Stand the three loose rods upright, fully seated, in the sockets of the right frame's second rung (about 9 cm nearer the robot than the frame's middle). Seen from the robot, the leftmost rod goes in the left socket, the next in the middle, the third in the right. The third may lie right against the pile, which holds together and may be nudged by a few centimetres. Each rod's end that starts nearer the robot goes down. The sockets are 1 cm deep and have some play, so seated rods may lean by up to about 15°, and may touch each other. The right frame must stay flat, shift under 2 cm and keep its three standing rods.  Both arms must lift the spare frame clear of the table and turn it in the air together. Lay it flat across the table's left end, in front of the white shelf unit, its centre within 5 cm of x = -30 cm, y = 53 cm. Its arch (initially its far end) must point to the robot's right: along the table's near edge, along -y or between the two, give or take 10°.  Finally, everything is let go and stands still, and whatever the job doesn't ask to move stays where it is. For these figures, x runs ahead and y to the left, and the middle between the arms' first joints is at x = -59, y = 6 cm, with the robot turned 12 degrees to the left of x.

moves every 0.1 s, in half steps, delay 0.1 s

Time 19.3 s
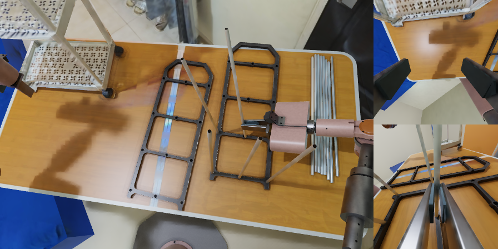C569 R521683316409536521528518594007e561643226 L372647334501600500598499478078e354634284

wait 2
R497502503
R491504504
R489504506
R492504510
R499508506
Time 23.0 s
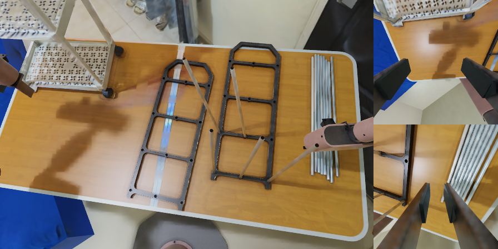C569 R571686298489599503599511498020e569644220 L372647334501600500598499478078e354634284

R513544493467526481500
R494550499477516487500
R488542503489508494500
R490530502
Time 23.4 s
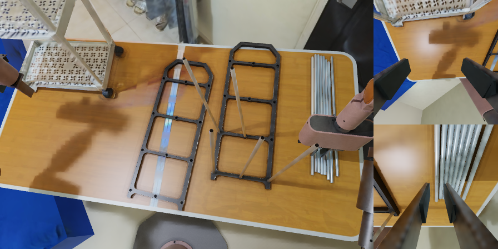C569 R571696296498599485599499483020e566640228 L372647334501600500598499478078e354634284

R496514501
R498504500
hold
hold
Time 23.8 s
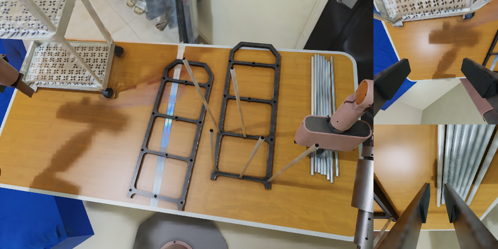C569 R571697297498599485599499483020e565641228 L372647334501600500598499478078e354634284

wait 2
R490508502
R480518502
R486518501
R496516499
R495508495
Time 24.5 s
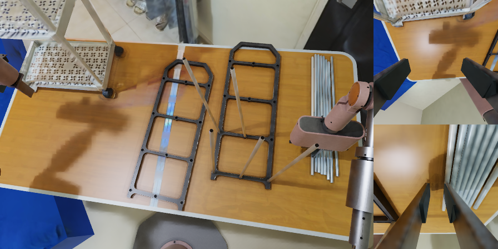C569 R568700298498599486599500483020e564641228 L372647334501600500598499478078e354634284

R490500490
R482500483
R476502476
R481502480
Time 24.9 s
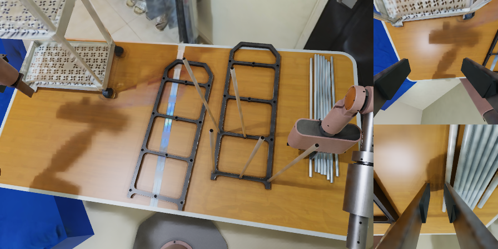C569 R566700295499599486598499483020e563643226 L372647334501600500598499478078e354634284

R486502485
R494490491
R502480498
R522486499
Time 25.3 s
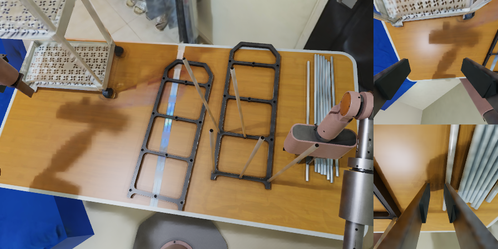C569 R564699292498599485599499483020e562644224 L372647334501600500598499478078e354634284

R538496498
R526500498
R510500500
R500500500
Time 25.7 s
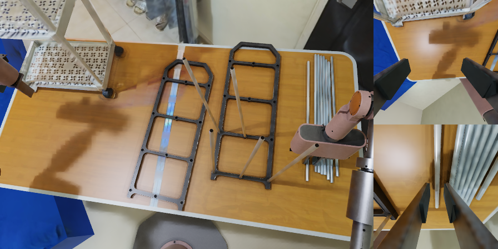C569 R568699292498599485599499483020e564643224 L372647334501600500598499478078e354634284

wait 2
R497502503
R493508504500498500500
R494514501
R498516498
R500514498
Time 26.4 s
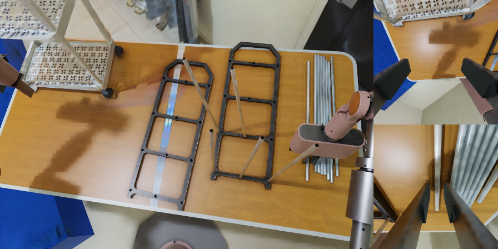C569 R568700293498599486599499483020e564644224 L372647334501600500598499478078e354634284

R500512498
R500506498
hold
hold
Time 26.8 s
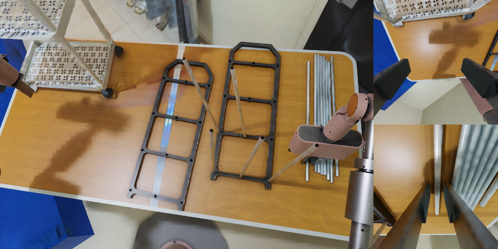C569 R568702293498599486599499483020e564644223 L372647334501600500598499478078e354634284

hold
R500502500500500500480
R500502500500500500480
R500500500500500500494
R500500500500500500494
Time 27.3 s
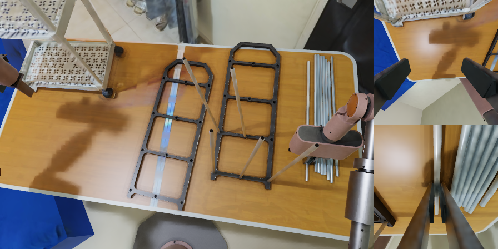C569 R568702293498599486599499483007e564644223 L372647334501600500598499478078e354634284

R500500500500500500494
hold
R500496500
R500490500
R500478500
R500470502502498502494
R500462502516486509494
R498454502532478516494
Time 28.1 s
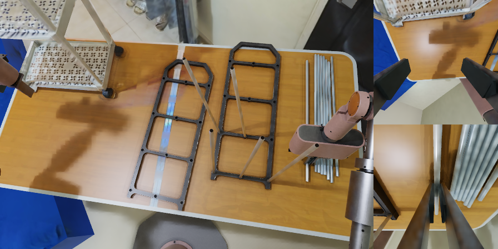C569 R565696294495599490599504490007e565645220 L372647334501600500598499478078e354634284

R499446504541474520494
R495440505548468522494
R481450518550468524494
R467462528548468524494
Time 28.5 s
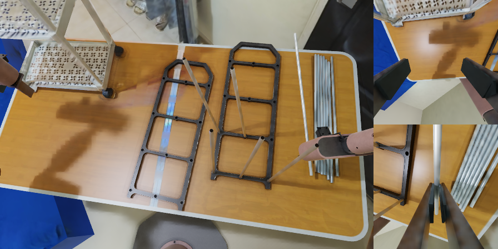C569 R564684296478595521597518517007e568648208 L372647334501600500598499478078e354634284

R459472536548468524494
R455480538549468526494
R453486537549468526494
R451486537547468527494
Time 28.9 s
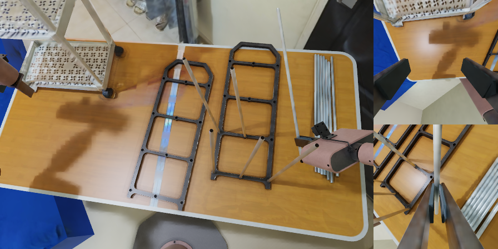C569 R555679304454577544584521550007e566651199 L372647334501600500598499478078e354634284

R449486538547468527494
R451486539547468527494
R451488539540472524494
R451494537531476522494
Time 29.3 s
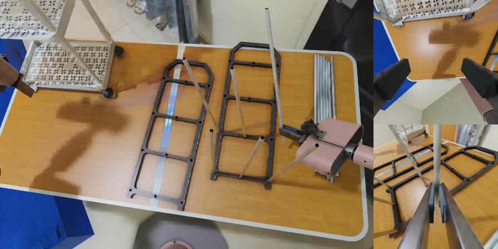C569 R544677311430551551564512576007e563652199 L372647334501600500598499478078e354634284

R468514523517488513494
R487534507
R496526499
R500518498
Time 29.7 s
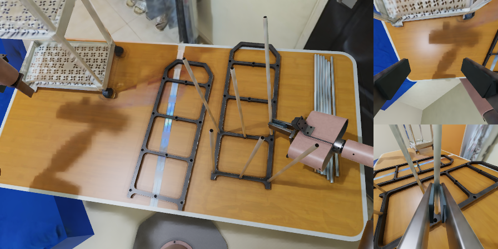C569 R540681315425543551560509580007e561652203 L372647334501600500598499478078e354634284

R502508500
hold
hold
hold
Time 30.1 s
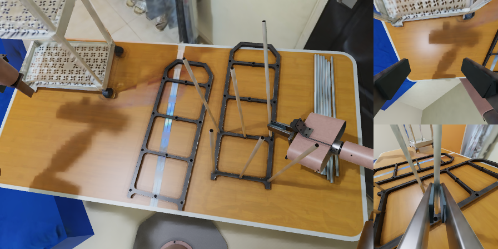C569 R540682315425542551560509580007e560652202 L372647334501600500598499478078e354634284

R504504491
R510508481
R511514483
R510516488
R503516495
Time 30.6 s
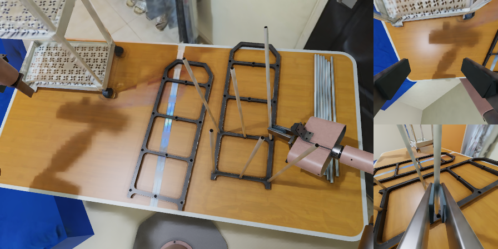C569 R540684312425542551559509580007e560652201 L372647334501600500598499478078e354634284

R498516500
R496510501
R498504500
hold
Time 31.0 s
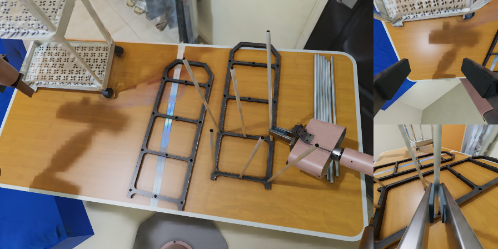C569 R541686312425542551560509580007e560652201 L372647334501600500598499478078e354634284

hold
hold
R498504502
R497506505
R495506507
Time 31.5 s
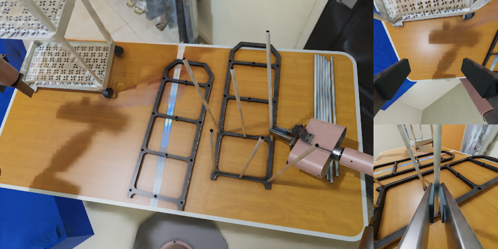C569 R541687313425542551560509580007e560652201 L372647334501600500598499478078e354634284

R494502510
R497506505
R498508502
R503506493513500503494
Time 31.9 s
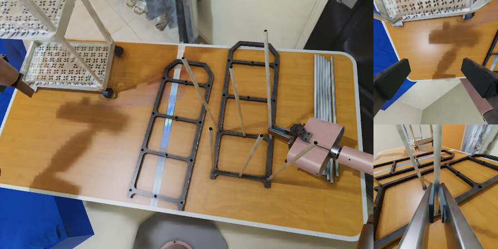C569 R541687314425542552560509580007e560652201 L372647334501600500598499478078e354634284

R508506482524502505494
R505506476524502507494
R498506474524500507494
R499506484511500504494
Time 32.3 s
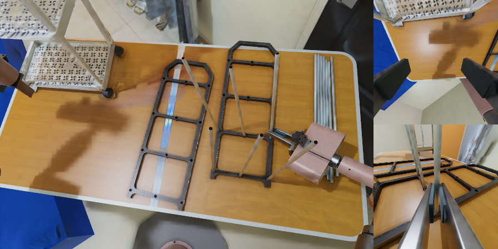C569 R541687310424528559560495580007e558653198 L372647334501600500598499478078e354634284

R499506494
R499504496
R499504496
R498504498
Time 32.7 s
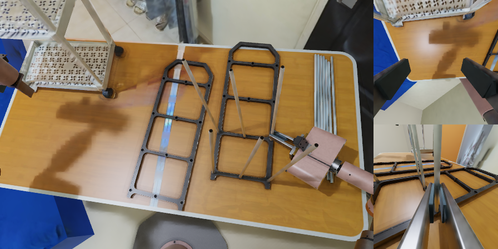C569 R542687310424527559560495580007e557653196 L372647334501600500598499478078e354634284

hold
R500504498
hold
R500504498500500500528 L509504494500500500460
R500504498500500500528 L520508488500500500460
R505500495498500500516 L542518475500500500476
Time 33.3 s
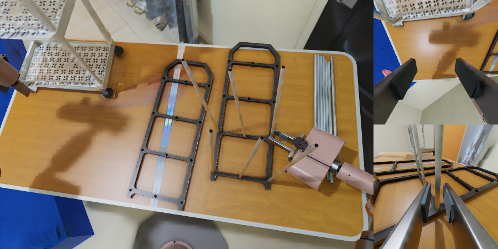C569 R541689309424528559560496580034e557654196 L374648333501600500598499478038e356635282

R510494492 L561526462
R522492481498502498500 L585538447
R533488472495502495500 L601548435
R544484460483506487500 L606552432498504500500e532530450
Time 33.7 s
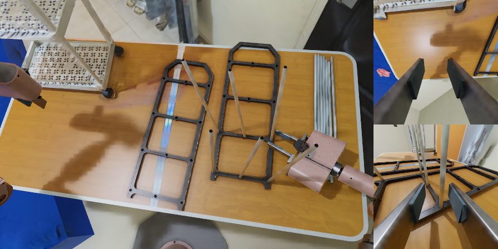C569 R544687306424530558560497580034e558654192 L390655323500600500598500479034e363640275

R551482450473508481500 L606554432e523526454
R544486449468510474500 L604558434
R537488453463512471500 L606562434
R526490458463510471500 L604566434500504500500
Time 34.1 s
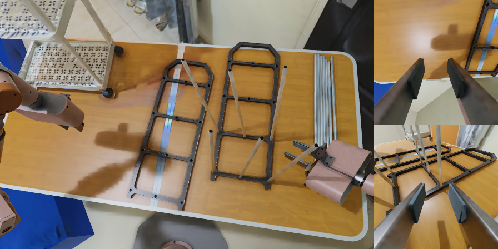C569 R553684296436555554568508573034e564653184 L412667310500600501598500478034e370645265

R523492462463510469500 L601570437e508512472
R516494470465510471500 L596578442e497508486
R513494475468508474500 L589582448498506502500
R508494482473506479500 L570578462
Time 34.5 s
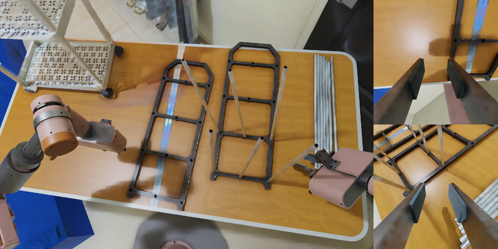C569 R557684288453579539576514564034e570652184 L432683298500600501597500477034e373648259

R507494486480506484500 L553570472e498500500
R504496491488504490500 L531550483e485498516
R501498496492500493500 L515532493
L506514499
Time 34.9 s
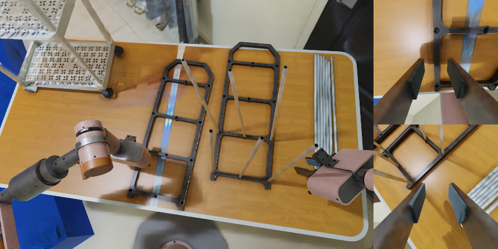C569 R558683286461587531579514560034e572651188 L441693294500600500597500476034e374648258

L500504500
hold
hold
L502508502
L503514503
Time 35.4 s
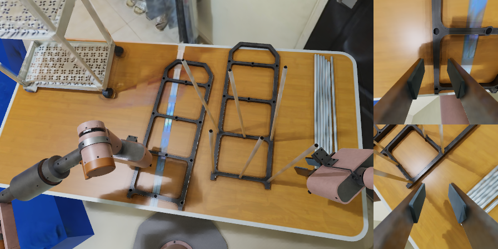C569 R558683286461587531579514560034e572651189 L441694294500600500597500476034e373648258

L503526503
L503536503e480498512
L501530504e479498517
L497522503
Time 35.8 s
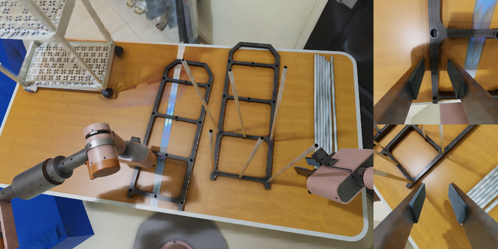C569 R558683286461587531579514560034e572651189 L442700295500600500597500476034e372648259

L498510500
hold
hold
hold
L498500500500500498466
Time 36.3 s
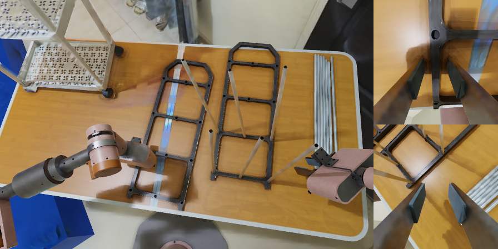C569 R558683286461587531579514560034e572651189 L442701295500600500597500476034e371648260

L498500500502498498466
L498500500502498500487
L500500500500500500489
L500500500500500500489
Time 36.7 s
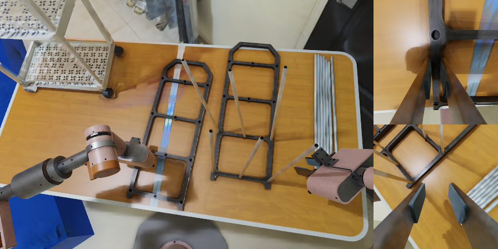C569 R558683286461587531579514560034e572651189 L441702295501600500597499477012e370648259

L500500500500500500489
R497500486496502499500 L497500497
R492498473491504498500 L495500495
R481496443483510496500 L485500487
R474496418474514495500 L477500480
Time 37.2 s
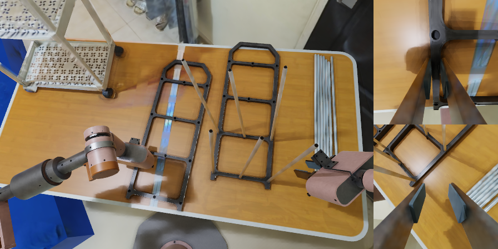C569 R556682280464590526582517554034e571651187 L440702294501600500597499477012e368649258

R457496395469518490500 L470500474500504500490
R443494379464524487500 L465500469
R420498386469528480500 L460500466
R403504400474534473500 L460500466500502500490
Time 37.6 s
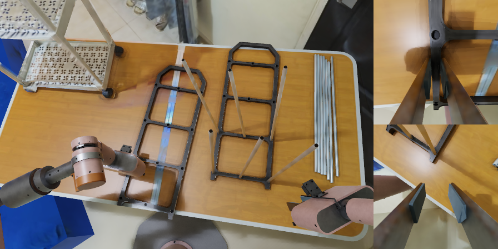C569 R546682257477597509593519531034e563653182 L433702288501600500597500475012e362651254

R377512453489534470500 L460500466
R363516501503530465500 L459500464500504500490
R354516526508518472500 L459500464
R354514536508510480500 L460500466e474514448
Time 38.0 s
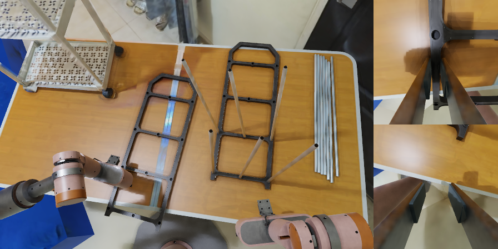C569 R520686252502600508600497507034e544656184 L425702280501600500596500473012e354654248

R357514539505504487500e418494557 L460500466500504500490e477514442
R358512543504500491500e428488565 L461502463
R364512552507498492500 L469500470
R365512556507496496500 L472500475
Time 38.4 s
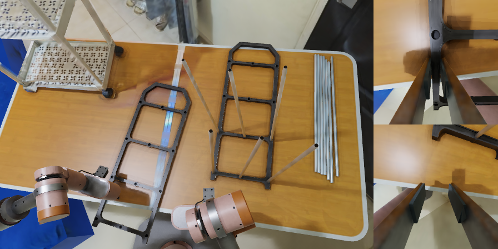C569 R491689262510599512599489502034e527654195 L417702274500600500596500471012e348656239

R382512579512502499500e444474574 L482500483e499506459
R399512600518508500500e461470584 L490500490500502500490e510506459
R433510623527512500500 L496500493
R458510636531518501500
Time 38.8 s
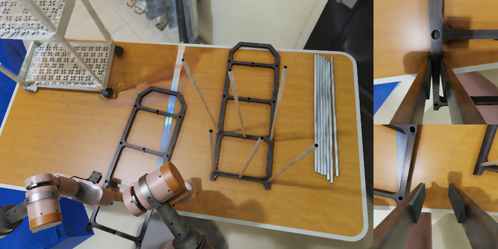C569 R471692282511596525599490495034e517649209 L414702271500600501595500470012e347656234

R483508639533522503500e505476571
R502508641533522503500e517476568 Le513502483
R515506624529518502500 Le514502481
R518504602525516503500
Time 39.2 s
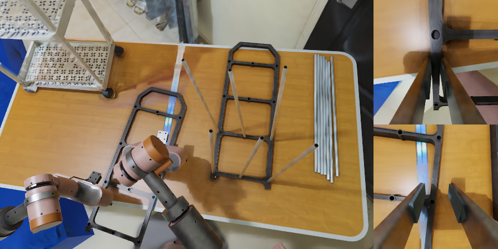C569 R469693311514588545597497476034e516645221 L414702271500600501595500470012e348657232

R515502568517512502500
R511502541510508500500e522488536
R506502517506504499500e523492530
R504500507
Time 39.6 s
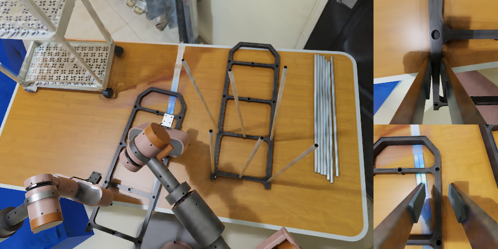C569 R470693321516584553595501470034e518643226 L414702271501600501595500470012e348657231

hold
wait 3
R502506498
R502512498
R503524497
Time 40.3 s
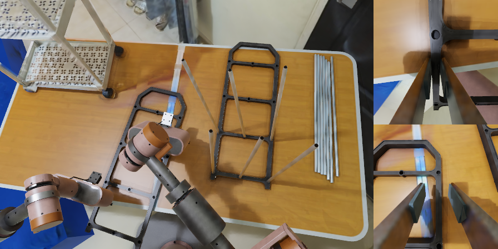C569 R470694321516583553595500470034e520642228 L414702271501600501595500470012e348657231

R503534495498498500500e523500511
R503528495e526498517
R504518501
R501508504
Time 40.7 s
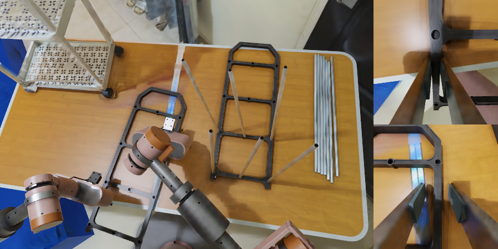C569 R471700320515584552596500471034e522643228 L414702271501600501595500470012e348657231

hold
hold
hold
R500500500502502502475
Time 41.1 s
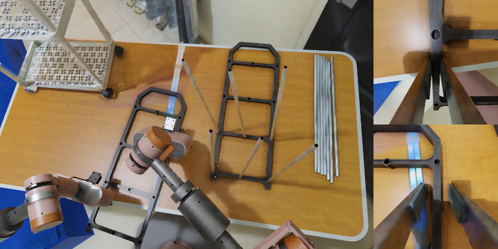C569 R471700320516584552596500471034e522643228 L414702271501600501595500470012e348657231

R500500500502502502475
R500500500502500500494
hold
hold
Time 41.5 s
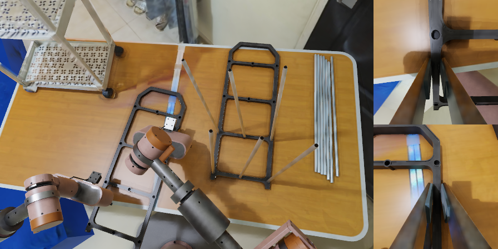C569 R471700320516584553595501470012e523643228 L414702271500600501595500470012e348657231

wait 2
R502492500 L500492502
R502484500 L500486500
R503464497496502501500 L498466502500502500490
R505448493494506501500e508486527 L497448505500506500490
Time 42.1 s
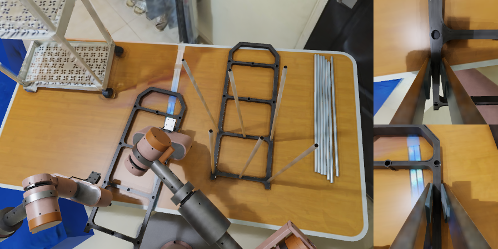C569 R471697319516584551595501470012e523642229 L414698271500600500595500469012e349656233

R516456468487524505500e499486523 L481456518500524500490
R524470442479540509500 L466470532500540500490e476494538
R513488428474548514500 L452484541500546500490e455490538
R501498422473548518500 L445496541500548500490
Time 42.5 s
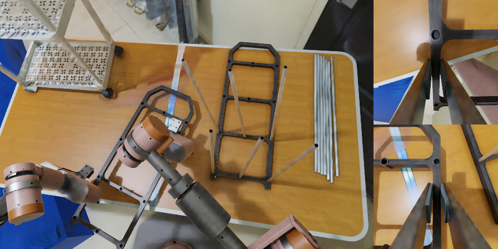C569 R476691309522591535585500447012e521640232 L408691276501600500584499446012e345655240

R481502422474548522500e487492505 L438500546500548500490
R467504425475548524500e502488518 L433500551500546500490
R451500435479546525500 L427498559502544500490
R435500438479544527500 L424498564502544500490
